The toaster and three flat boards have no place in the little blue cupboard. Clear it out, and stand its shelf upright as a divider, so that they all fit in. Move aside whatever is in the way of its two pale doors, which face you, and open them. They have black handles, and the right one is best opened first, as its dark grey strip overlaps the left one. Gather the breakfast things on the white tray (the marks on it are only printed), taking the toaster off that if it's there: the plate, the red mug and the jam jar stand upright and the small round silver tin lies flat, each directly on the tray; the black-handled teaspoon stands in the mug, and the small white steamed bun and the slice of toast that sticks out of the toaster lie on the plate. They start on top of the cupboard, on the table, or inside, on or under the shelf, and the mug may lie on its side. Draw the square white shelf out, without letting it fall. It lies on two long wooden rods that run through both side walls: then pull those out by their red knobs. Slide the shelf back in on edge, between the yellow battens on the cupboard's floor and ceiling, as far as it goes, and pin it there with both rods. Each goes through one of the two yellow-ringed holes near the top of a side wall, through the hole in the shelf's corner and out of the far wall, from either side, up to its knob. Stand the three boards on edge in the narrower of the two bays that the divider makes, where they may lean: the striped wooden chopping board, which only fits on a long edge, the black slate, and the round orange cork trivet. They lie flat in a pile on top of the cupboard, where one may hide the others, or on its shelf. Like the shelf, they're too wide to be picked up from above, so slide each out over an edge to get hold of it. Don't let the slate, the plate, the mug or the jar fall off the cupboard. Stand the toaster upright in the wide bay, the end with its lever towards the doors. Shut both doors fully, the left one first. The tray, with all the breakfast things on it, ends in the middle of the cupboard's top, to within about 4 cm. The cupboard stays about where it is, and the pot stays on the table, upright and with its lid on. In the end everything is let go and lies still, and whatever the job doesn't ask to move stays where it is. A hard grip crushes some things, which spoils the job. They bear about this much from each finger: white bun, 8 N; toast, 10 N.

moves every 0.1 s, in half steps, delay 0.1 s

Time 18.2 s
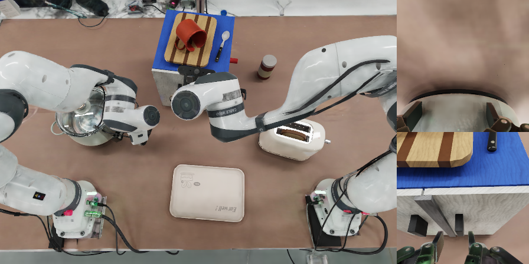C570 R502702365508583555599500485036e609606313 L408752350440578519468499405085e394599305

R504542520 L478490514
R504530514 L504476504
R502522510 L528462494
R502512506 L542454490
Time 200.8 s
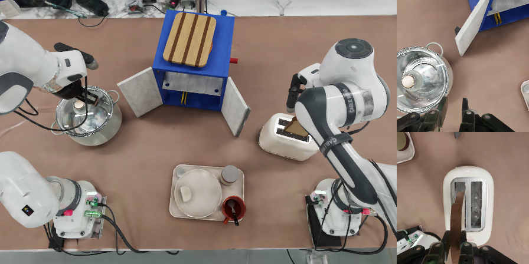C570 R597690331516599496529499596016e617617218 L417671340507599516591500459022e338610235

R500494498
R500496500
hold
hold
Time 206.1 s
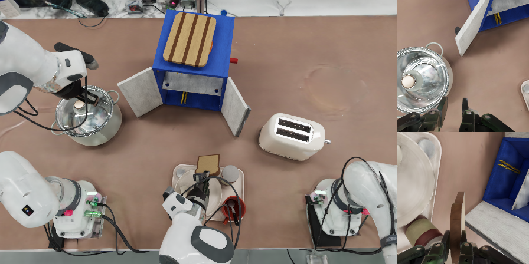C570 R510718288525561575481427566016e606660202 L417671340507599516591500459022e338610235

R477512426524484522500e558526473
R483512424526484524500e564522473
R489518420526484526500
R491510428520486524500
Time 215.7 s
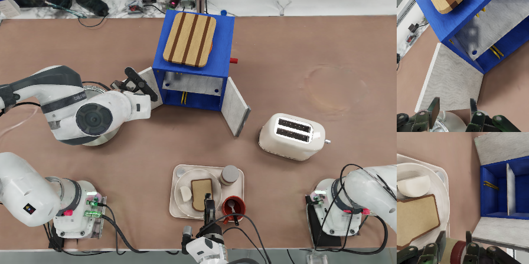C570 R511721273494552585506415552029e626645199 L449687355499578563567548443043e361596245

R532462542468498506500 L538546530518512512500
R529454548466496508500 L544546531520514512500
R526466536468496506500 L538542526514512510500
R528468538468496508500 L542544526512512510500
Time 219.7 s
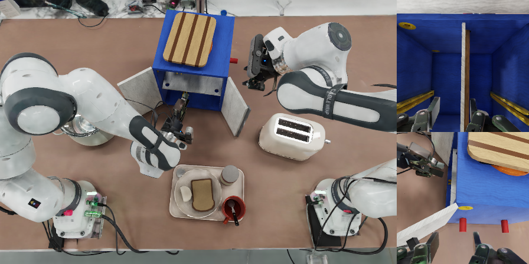C570 R545683375459586529513474596049e638590267 L489723375538498593502600501043e413614317

R489530580488494520500 L504522502
R491536586490494522500 L504526498498500506500
R491530576492494518500 L502526498498500506500
R491538578492496520500 L502526498498500506500
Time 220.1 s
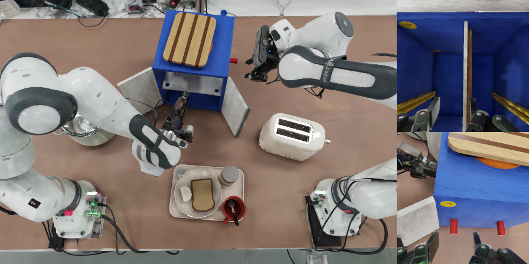C570 R548688385451584524513480597049e635590277 L490723376538498593502600501043e413614317

R487544578492496522500 L502524498e512508502
R489550582490496526500 L500516500e510504498
R489542570492496522500 L502508500
R489546572492496524500
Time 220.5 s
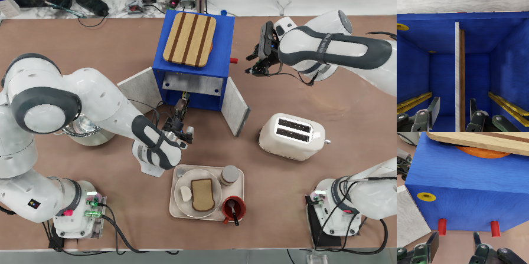C570 R550695394444580521514484598049e631591287 L490726375538500593499600501043e415616318

R487548574492496526500
R491554580492496530500 L496496502
R493544574494496526500 L496498502
R495548580494498526500 L496496502
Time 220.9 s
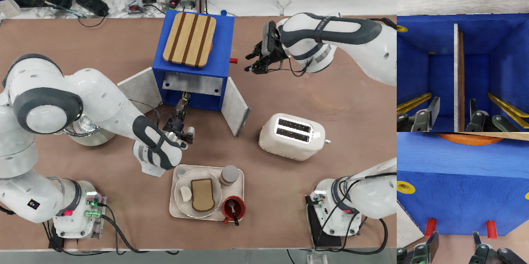C570 R551704402436575517514490598049e628594298 L490726376538500593499600501043e415616318

R493550582494498528500 L496496500
R493554586494498532500 L496496500
R493546578496498528500 L496494500e504490484
R485552580496498528500 L496494500e504490484
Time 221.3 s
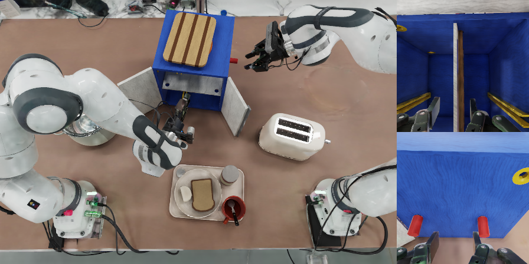C570 R553712410428568514514495599049e625598309 L490726376538500593499600500043e415616318

R475554580496500528500 L498494498
R469552576498500526500 L498490498
R459548566498500522500 L498490498
R451540553500500518500 L496494500
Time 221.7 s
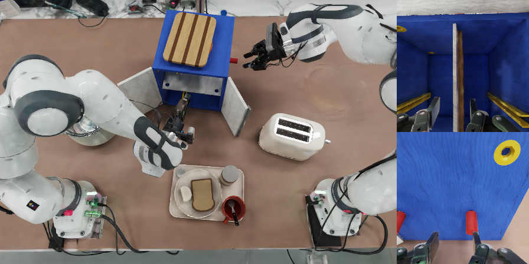C570 R551721417423563511514500599049e623605320 L490726375538500593499600501043e416616317

R447528543502500514500 L494496500
R456512533504500512500 L494500500
R460504530504502512500 L494502498
R466502528504502510500 L496502496
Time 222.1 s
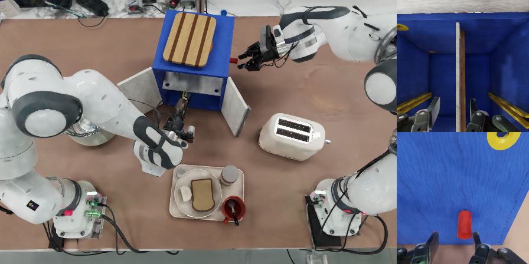C570 R547726420422561510513501599049e620610325 L490725376537500593500600500043e416615316

R468504526504502510500 L498502496
R468508526504504510500
R468510526504504508500e482522520
R468512526504504508500e482524520
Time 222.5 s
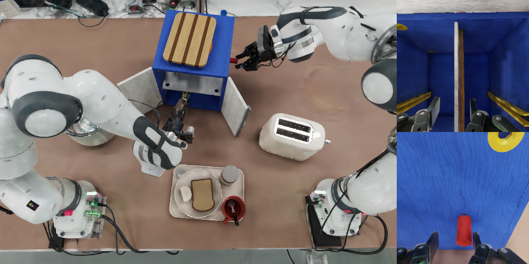C570 R544726420421560510513501599049e619611326 L490726376537500593499600500043e416615316

R468512526504502506500 Le504496490
R474508526504502506500 Le506496490
R482506526504504506500
R488502526504504506500
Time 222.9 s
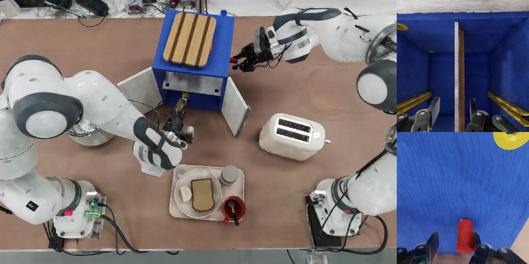C570 R541728420421560509512501599049e618612327 L490725375538500593500600501043e416615315

R490500526504504508500
R490500524504504508500
R490500524504504508500 L498502502
R492502520502502506500
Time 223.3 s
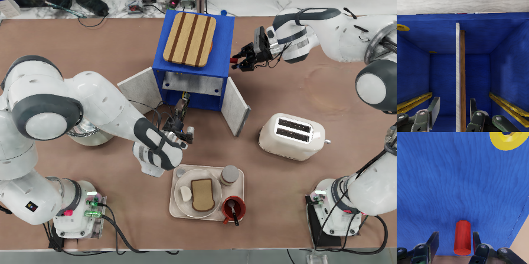C570 R541728422420559511514500599049e618613328 L490725376538500593500600501043e416614315

R494502512
R494500506
R496498500
R498496498
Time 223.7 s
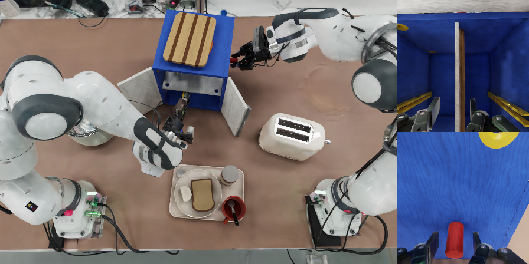C570 R540729424419558512514500599049e617614329 L490725376538500593500600500043e416614315

R500496496
R502496496
R502496496
R502498498
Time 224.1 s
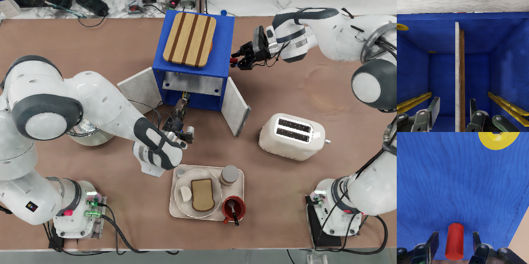C570 R540728424419557511514500599049e617614329 L490725376538500593500600500043e416614315

R502498498
R502498498
R502498496
R502498496
R502498496
R502498496
R502498496
R502498496
R502498496
R502498496
R502498496
R502498496 L506500514
R502498496 L510500526
L516500538
L521500546
L520502536
L522504534
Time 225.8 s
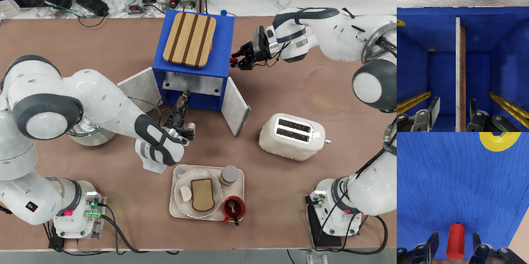C570 R540728423419557511514500599049e617614329 L491725380536500593501600500043e416614315

L522506532
L522508528
L520510528e506512510
L520512528e508514510
